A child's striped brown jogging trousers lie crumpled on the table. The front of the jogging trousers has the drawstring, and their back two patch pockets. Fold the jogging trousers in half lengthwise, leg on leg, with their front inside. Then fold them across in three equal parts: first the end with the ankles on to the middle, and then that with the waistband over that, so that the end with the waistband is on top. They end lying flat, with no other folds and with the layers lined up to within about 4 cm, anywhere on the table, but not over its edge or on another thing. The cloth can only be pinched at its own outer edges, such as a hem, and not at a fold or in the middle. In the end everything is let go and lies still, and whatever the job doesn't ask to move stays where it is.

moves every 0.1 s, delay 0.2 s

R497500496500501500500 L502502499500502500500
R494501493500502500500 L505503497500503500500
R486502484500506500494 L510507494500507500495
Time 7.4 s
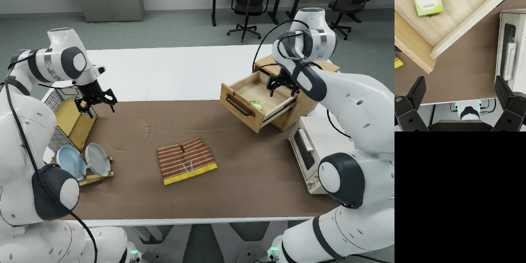C550 R592641417503600498600497493087e598599302 L395649400503599489592502540087e402601291

R479502475500509500494 L516511491501510500495
R472502466501511500487 L522515487501514500489
R469502460501513500492 L525517485502516500494
R472502461502512501493 L522515484503515500494
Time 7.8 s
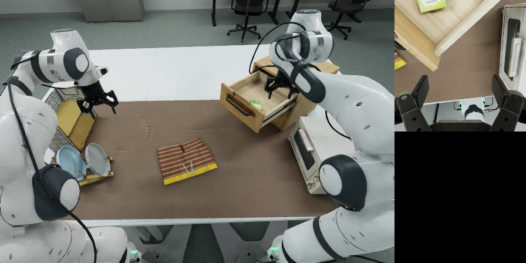C550 R587642413503600497599496487081e598598299 L398651399503599487594502534082e403601290

R472503461502513501491 L522516483504515500493
R472504461502514501491 L521516482504515500493
R469505460502515501492 L523517481504516500493
R475505468502512502500 L518514483503513500500
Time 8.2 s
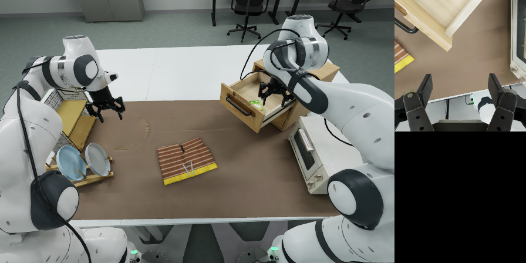C550 R578643402504600496597495476065e598597291 L405655396502599488598501520069e404600286

R473507469503512502493 L519515483503514500493
R471509469502513502493 L521517483504516500493
R466511467502515502493 L524519482504517500493
R474508475502511502500 L518514485503513500500
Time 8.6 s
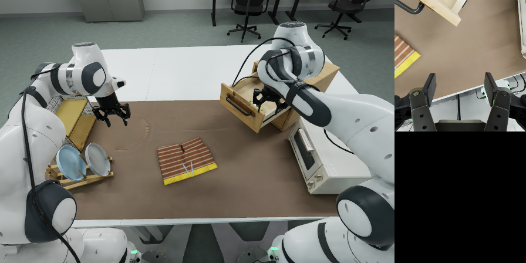C550 R570644393504600497594495465058e599597283 L411659393500599488600500506062e404600282

R473511477502512502500 L519514484503513500495
R470514478502514502500 L520515484504515500495
R465517477502516502500 L523518483504517500495
R461521480502516502495 L525519481504518500500
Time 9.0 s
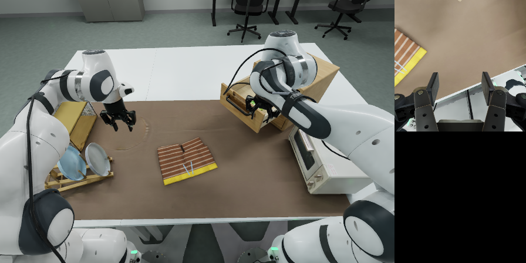C550 R561647387503600497589496455058e599597278 L417663389499599489600500493057e405600278

R459523483502517502495 L526519480504518499500
R460525485502517502495 L525519480504518499500
R471519489501513502500 L518514484503513499500
R472520492501513502500 L519514484503513499500
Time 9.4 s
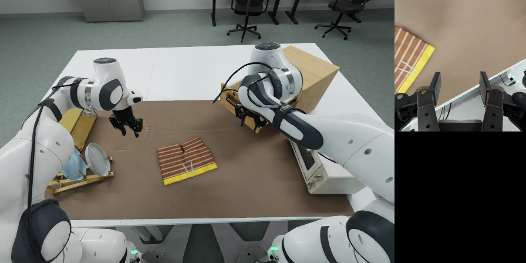C550 R549654382503600498581496442052e598597275 L425668385497600491597501476056e405600274

R470523495501514502500 L520515484503514498500
R465527495501515502500 L524517483503516498500
R471523496501512502500 L520514485503513498500
R471526497500511502500 L521515485503514498500
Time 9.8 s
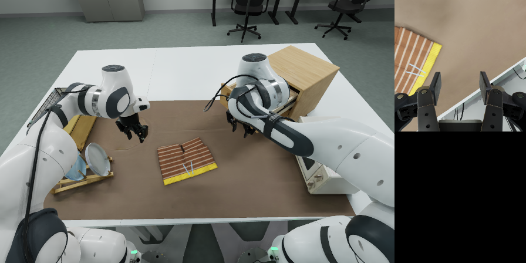C550 R541660380502600499574497433052e596597275 L430672382496600492593501464056e405600271

R472530498500512502500 L522515484503515498500
R469534498500513502500 L525517482503516498500
R475527498500511502500 L520513485503513498500
R477530498500510502500 L520514485503513498500
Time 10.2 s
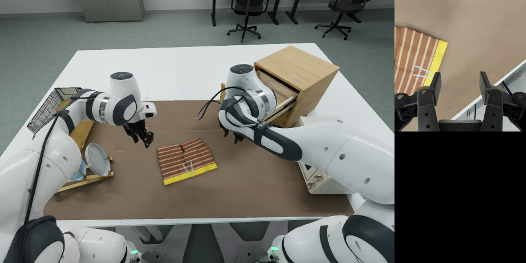C550 R533669379502600499567498425052e595597277 L436676379496600494587501451056e405601268

R478533499500510502500 L521516484503514497500
R476538499500511502500 L524519483502516497500
R481530498500509502500 L518515485502513498500
R482533499500509502500 L518518485502513498500
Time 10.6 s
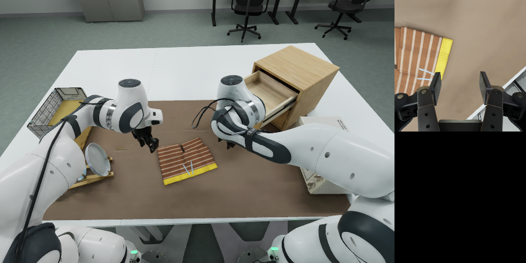C550 R526679379502600500560499420052e593597280 L442680375496600495580500440056e404601267

R484536500500509502500 L518520486503513497500
R483541500500509502500 L521524485503515497500
R486534499500507501500 L517520486502512498500
R486536499500507501500 L517523486502512498500
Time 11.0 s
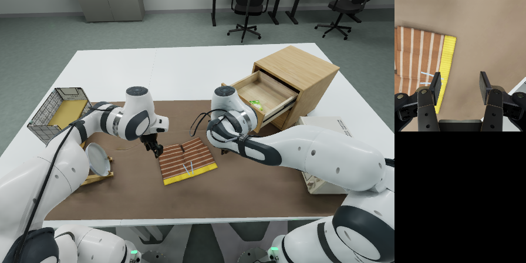C550 R522689378501600500554499416052e591597284 L448686373496600496572500431056e404601266

R486538500500508501500 L517527486502513497500
R485542501501509500500 L519532486502515497500
R488535501501507500500 L515527487502512498500
R488535502501507500500 L516531488502513498500
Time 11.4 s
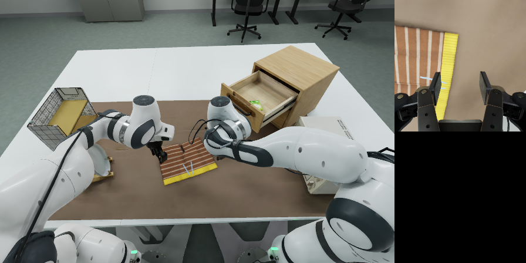C550 R518701378500600499549499413052e589598289 L453693370497600497563500422056e404601266

R488535502501507500500 L517536488501514497500
R488537502501507500500 L519543488501515497500
R488536502501507499500 L519546488501515498500
R489532502501506499500 L518543488501514498500
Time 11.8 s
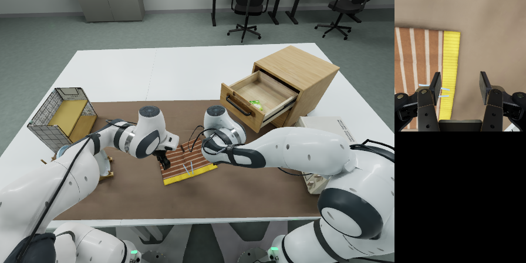C550 R515712378500600499544499410052e587599295 L457703367497600499553500415056e404601267

R490526502501505500500 L517538489500513498500
R492518502501504500500 L513527492500510498500
R495511502501503500500 L511522493500508498500
R496507502501503500500 L510518494501507498500
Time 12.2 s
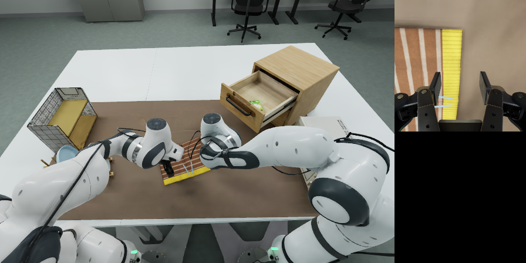C550 R512721378500600499540499408052e585600300 L461714364498600499542500409056e405600271

R497504502 L509517494501506498500
R497503502 L509515494501506498500
R497503502 L508513494501505498500
R497503502 L507512494501505498500
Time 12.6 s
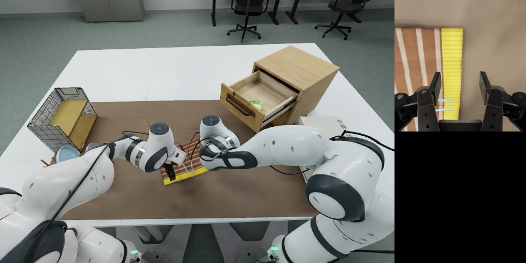C550 R512722378500600498539498408052e584601302 L463719364498600499537500407056e406600273

R497503502 L507512494500505498500
R497503502 L507512494500504498500
R497503501 L507510495500504498500
R497502501 L506507495501503498500
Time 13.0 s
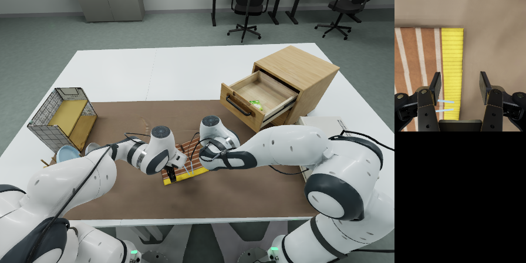C550 R511723378500600498539499408052e584601303 L464722363499600499534500406056e407600275

R498501502 L505505496
R498501502 L504503496
R498501502 L503502496
R498501501 L503502496
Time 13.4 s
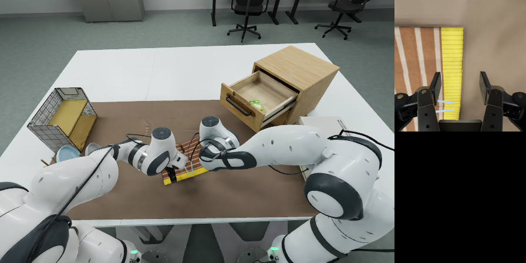C550 R511724378500600499538499408052e583601303 L464723363499600500533500405056e407600276

L503502496
L502500497
L500499498
L499498499
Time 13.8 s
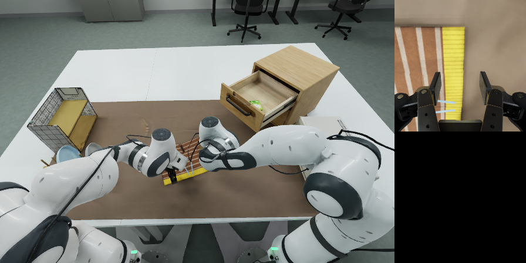C550 R511724378500600499537499407052e583601303 L465724362500600500531500405056e407600276

L499498499
L499498499
hold
hold
hold
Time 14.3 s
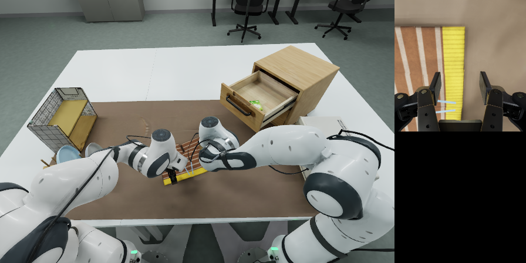C550 R511724378500600499537499407052e583601303 L465724362500600500531500405056e407600275

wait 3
R501502501 L501503501
R501505502 L501506502
R502510504 L502511504
R502515504 L502517505
R503519504 L503521505
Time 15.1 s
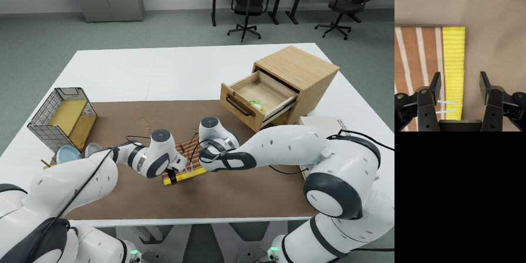C550 R510725379500600500538500407052e583601304 L465724362501600501531501405056e407600275

R503520503 L502523505
R504518503 L502521505
R504515502 L501519505
R504513501 L501516505
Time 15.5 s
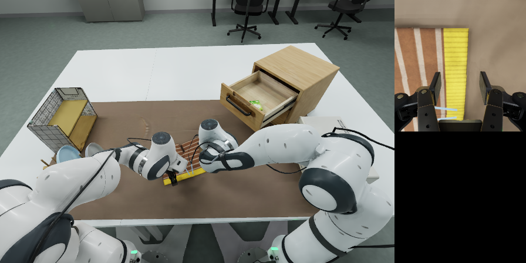C550 R510730379500600499538499407052e582602307 L465729362501600501531500405056e408600278

R504511501 L500515505
R504511501 L500514505
R504510501 L500514505
R504508501 L500511505
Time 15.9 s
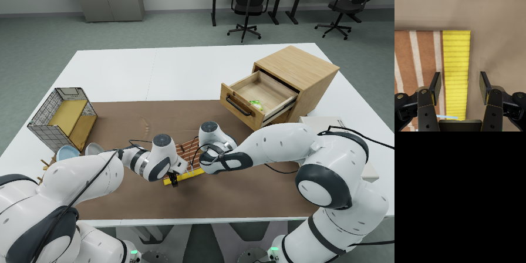C550 R510733379500600499538499407052e581603310 L466732362502600500531500405056e410600281

R504505500 L499509505
R504503500 L499507505
R504501500 L499505505
R504501500 L499505505
